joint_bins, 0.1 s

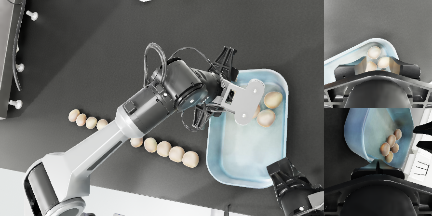R joints 64 79 -10 52 -34 64, 206 -105 70, 71 41 -57, 48 32 82, 0. L joints -44 120 -99 12 67 66, 351 14 90, 24 3 -97, 89 -41 20, 48. Camera 172 -218 693, 19 53 -83, 12 -85 -52

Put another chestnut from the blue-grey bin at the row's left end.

128 128 128 128 128 128 0 128 135 126 127 128 128 142
